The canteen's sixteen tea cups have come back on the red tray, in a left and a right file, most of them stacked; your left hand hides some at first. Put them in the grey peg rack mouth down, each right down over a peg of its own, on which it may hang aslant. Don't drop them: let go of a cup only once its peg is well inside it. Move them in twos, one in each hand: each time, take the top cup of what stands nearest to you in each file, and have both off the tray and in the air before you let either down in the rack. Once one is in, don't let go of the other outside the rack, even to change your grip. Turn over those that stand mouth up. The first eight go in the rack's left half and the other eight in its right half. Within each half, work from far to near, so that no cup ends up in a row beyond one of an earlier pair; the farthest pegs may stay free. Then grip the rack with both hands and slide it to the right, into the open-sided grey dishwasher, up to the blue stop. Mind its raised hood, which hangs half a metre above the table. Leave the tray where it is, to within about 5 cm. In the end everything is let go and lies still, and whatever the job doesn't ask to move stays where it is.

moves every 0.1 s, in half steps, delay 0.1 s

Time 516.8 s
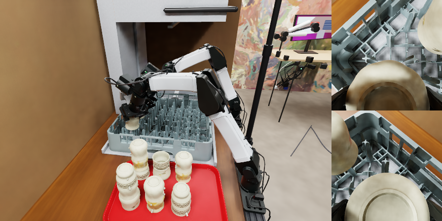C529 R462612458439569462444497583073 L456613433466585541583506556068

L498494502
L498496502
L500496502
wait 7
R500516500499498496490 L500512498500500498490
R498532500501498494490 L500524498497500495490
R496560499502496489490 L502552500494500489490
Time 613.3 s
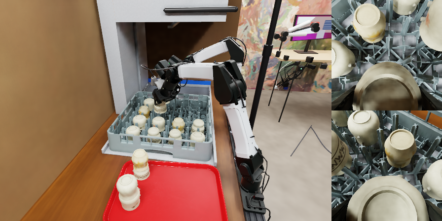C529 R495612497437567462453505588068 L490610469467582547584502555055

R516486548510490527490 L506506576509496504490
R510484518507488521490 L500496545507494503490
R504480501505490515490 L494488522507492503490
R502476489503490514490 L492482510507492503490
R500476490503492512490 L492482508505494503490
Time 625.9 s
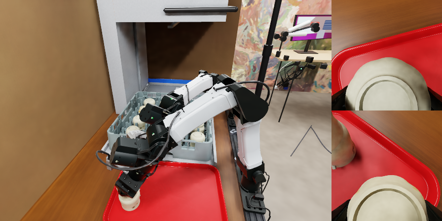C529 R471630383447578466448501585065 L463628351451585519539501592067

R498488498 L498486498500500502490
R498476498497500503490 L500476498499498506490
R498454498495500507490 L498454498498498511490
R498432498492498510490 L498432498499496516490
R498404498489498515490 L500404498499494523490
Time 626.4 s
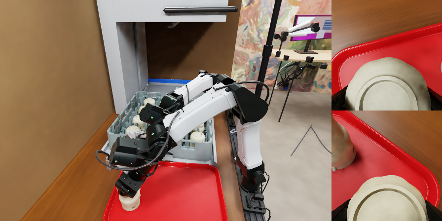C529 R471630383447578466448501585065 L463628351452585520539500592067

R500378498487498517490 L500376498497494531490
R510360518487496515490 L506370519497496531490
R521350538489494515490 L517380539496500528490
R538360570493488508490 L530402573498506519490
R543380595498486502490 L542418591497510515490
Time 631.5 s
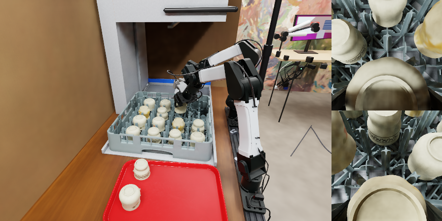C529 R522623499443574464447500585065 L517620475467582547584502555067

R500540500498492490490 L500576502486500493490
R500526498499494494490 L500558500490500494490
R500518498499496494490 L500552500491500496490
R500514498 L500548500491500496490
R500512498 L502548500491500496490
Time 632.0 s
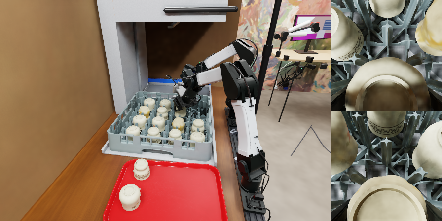C529 R522627499446575462445502583065 L517624475468583546584502555067

R500512498 L502548500491500496490
R500512498 L502548500491500496490
R500508500 L502542498493500495490
L502524498
L502510498
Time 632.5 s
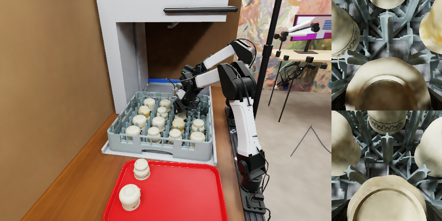C529 R522628499447576461444504583065 L517629475469585543584503555067

L502506498
L501506496
R498496500 L501506496
R496496501 L501506496
R497496503 L501506496
R497496503 L501506496
R497496503 L501506496
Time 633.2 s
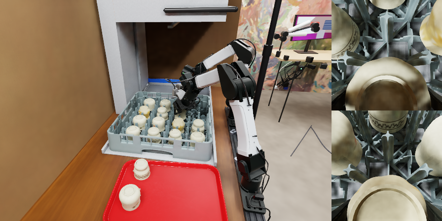C529 R522628499448576461444504583065 L517629475469585543584503555067

L501506496
L501506496
L502506498
hold
hold
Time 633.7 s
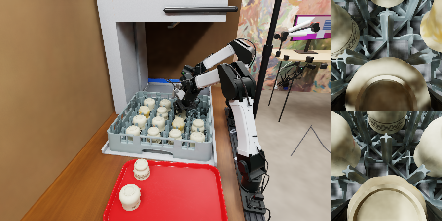C529 R522628499448576461444504583065 L517629475469585543584503555067

hold
R500500500500500500517 L502502500500500500527
R500500498500500500517 L502502500500500500527
R500500498500500500515 L500500498500498500522
hold
hold
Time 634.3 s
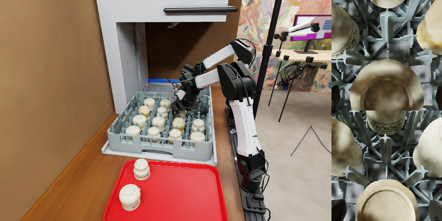C529 R522628499447576462444503583080 L517629475469585543583503555094

hold
R502488500501502504500 L502488498500500502500
R502476500501504506500 L500474500502502502500
R502452500503508514500 L500450500509502504500
R502432498504512518500 L500424502514502507500
R502418498503514522500 L499398504521502512500
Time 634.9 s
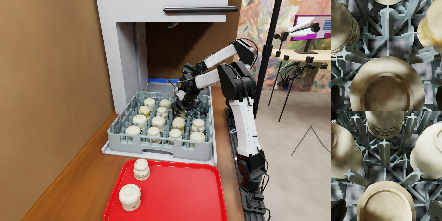C529 R521622500442574465446498584080 L517629475469585543583503555094

R502418498499516523500 L498378502525502513500
R496426480498510519500 L492386483521502512500
R490434465499506513500 L484402463514502509500
R480446445499502504500 L475426434505500505500
R473452432502498500500 L460440408499498504500
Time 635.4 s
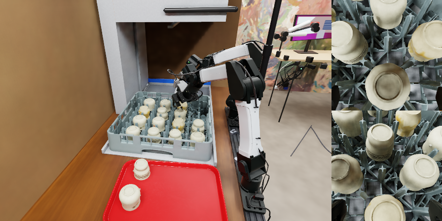C529 R520609495433567467449491586080 L516613471466579550583501556094

R468466417502498491500 L449452388496496501500
R464474410506498489500 L449458380494496501500
R458486401507500484500 L447468368494494499500
R455500397508504480500 L446476362493492497500
R450512392509508477500 L441486353493490495500
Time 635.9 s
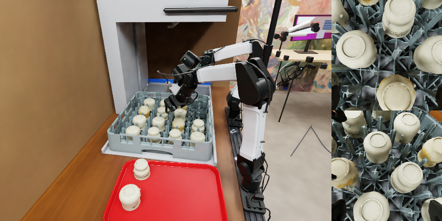C529 R512603471442572461438493578080 L504611444465585540577502564094

R445514387510510479500 L441490351493488495500
R440518382511514483500 L442498347493486495500
R439520380512518487500 L444500346493486497500
R436524377512522491500 L444504344493484497500
R432524376511526495500 L444504344496484499500
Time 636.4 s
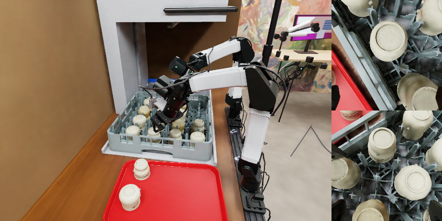C529 R501607441452580464435495576080 L490615410465590527564502577094

R430528376508530500500 L445508348496484501500
R431532378507532505500 L447514350496484501500
R431534382504534507500 L451520357498486500500
R430532384498536511500 L450528364498486500500
R433532390494538511500 L449530376498490502500
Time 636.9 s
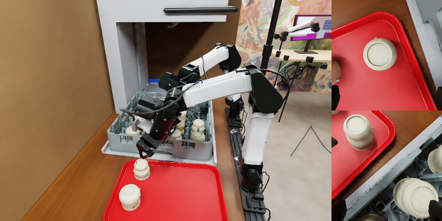C529 R488615411449581472443493582080 L479619377462591518547503588094

R436534395490538512500 L448524384499490506500
R443534408486536513500 L449516396500494508500
R449536417484534512500 L449506405500494510500
R457532436486532509500 L451496425501498514500
R464528446485528507500 L452488439501500514500
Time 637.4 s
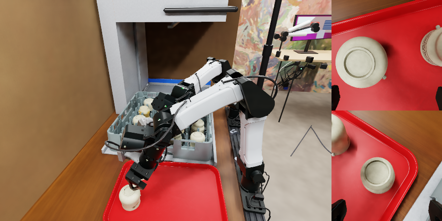C529 R478623389441576474458498591080 L472628354461591513537503593094

R475516471489522506500 L464482465501502512500
R485506489495516505500 L472478484501504512500
R490500500499510504500 L476474493500506510500
R490496500499508506500 L480476494500504510500
R492502502501506504500 L480476492500504508500
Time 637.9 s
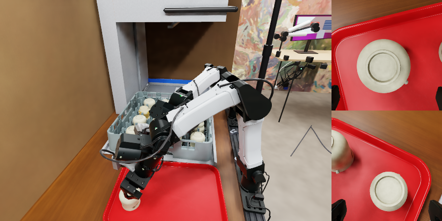C529 R476624386439575474464502593080 L470628351459590513536503593094

R494502501501506504500 L480476492500504508500
R496504501 L482480494500502508500
R498504498 L493490497
R500506498
hold
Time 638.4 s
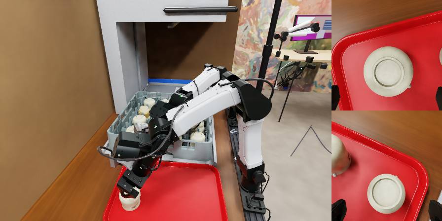C529 R475625386437574477467501594080 L467626350456589514538504593094

hold
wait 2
R495512497 L496512501500500498500
R493524495 L492524502501500496500
R484550493 L489552505500502492500
R480568492 L486574509501502487500
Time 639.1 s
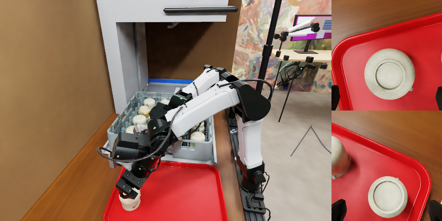C529 R474627384436573476467502594080 L466628350456589514538504593094

R481570496 L488574511501502487500
R482562500502498500500 L492566512502504489500
R484536503 L492542512501502494500
R489522506 L496528511
R496516509 L498516511
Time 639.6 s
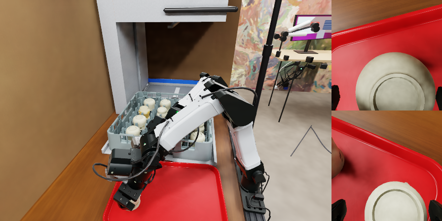C529 R471638382435572475467502594080 L464640350462591515538501593094

R498516509 L500510510
R498514509 L501510512
R496512511 L501510512
R496510511 L503510512
R498510509 L503510512
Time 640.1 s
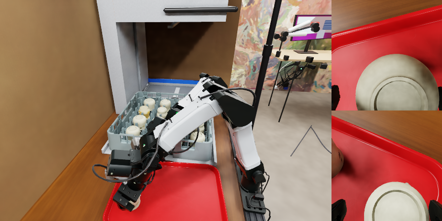C529 R471638382435572476466502594081 L463640350461591515538501593094

R499510506 L502508510
R499508506 L502506508
R499508506 L501504504
R499508506
R499506506
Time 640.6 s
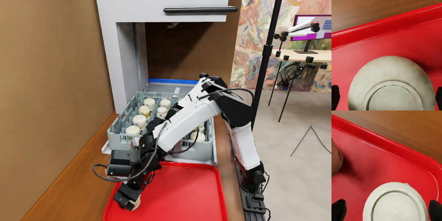C529 R471639382436572475465501594081 L464641351462591515539500592094

R503506503
R502506502
R502506502
R502506502
R502506502
R502506502
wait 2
